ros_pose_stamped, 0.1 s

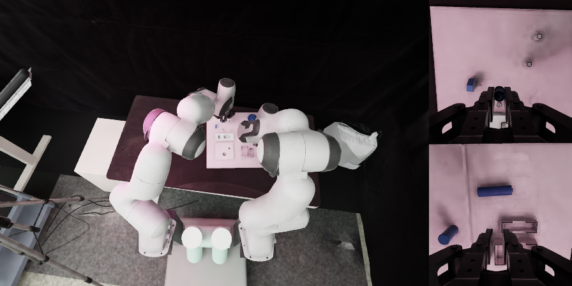R 444 -250 91, 2 3 -100, -100 -3 -2, 12. L 592 -68 86, 3 0 -100, 8 -100 0, 11. Camera -163 -20 1209, 47 0 -88, 3 -100 2
right_pose: {position: {x: 0.4442, y: -0.2499, z: 0.0906}, orientation: {x: -0.717, y: 0.697, z: 0.002, w: 0.016}}
right_gripper: {position: 0.0122}
left_pose: {position: {x: 0.5919, y: -0.0684, z: 0.0855}, orientation: {x: -0.999, y: -0.040, z: -0.017, w: 0.001}}
left_gripper: {position: 0.0115}

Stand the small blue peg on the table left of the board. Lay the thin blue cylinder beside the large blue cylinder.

right_pose: {position: {x: 0.4455, y: -0.2571, z: 0.0894}, orientation: {x: -0.635, y: 0.772, z: 0.001, w: 0.013}}
right_gripper: {position: 0.0361}
left_pose: {position: {x: 0.5940, y: -0.0329, z: 0.0877}, orientation: {x: -0.999, y: -0.044, z: -0.011, w: 0.000}}
left_gripper: {position: 0.0000}
